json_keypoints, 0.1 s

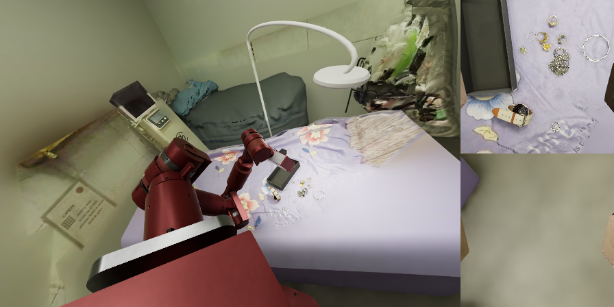R 518 -402 -19, 52 2 -85, 0 -100 -2, 74. L 466 495 236, 39 9 -92, 23 -97 0, 74. Base. Head 68 56. Camera 232 67 804, 8 78 -63, 85 -38 -36
{"right": {"points": [454.9, -403.8, 83.2, 517.8, -354.9, -18.0, 517.5, -448.7, -20.1]}, "left": {"points": [418.9, 484.3, 345.6, 476.9, 449.4, 236.0, 455.0, 540.8, 235.6]}, "base": [0.0, 0.0, 0.000], "head": [1.178, 0.976]}

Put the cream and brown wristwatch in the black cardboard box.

{"right": {"points": [454.9, -403.8, 83.3, 517.9, -354.9, -18.0, 517.4, -448.8, -20.1]}, "left": {"points": [418.8, 484.3, 345.4, 476.2, 451.8, 235.7, 455.5, 538.4, 235.3]}, "base": [-0.1, 0.0, 0.001]}
